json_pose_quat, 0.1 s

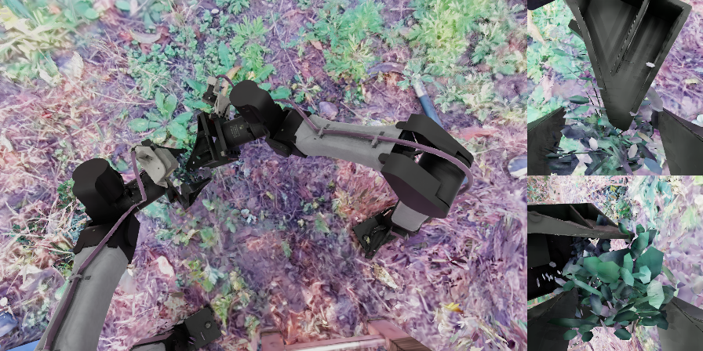R 334 61 323, 20 93 -31, 5 -32 -94, 68. L 336 73 319, 21 -93 -32, -97 -23 3, 86. Camera 145 -12 940, 16 -7 -99, -46 -89 -1
{"right": {"position": [0.334, 0.061, 0.323], "rotation": [0.580, -0.808, 0.039, -0.098], "gripper": 0.068}, "left": {"position": [0.336, 0.073, 0.319], "rotation": [0.373, 0.642, -0.496, 0.450], "gripper": 0.086}}

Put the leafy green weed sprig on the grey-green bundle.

{"right": {"rotation": [0.580, -0.808, 0.038, -0.098], "gripper": 0.028}, "left": {"position": [0.337, 0.069, 0.324], "rotation": [0.370, 0.637, -0.499, 0.457], "gripper": 0.087}}
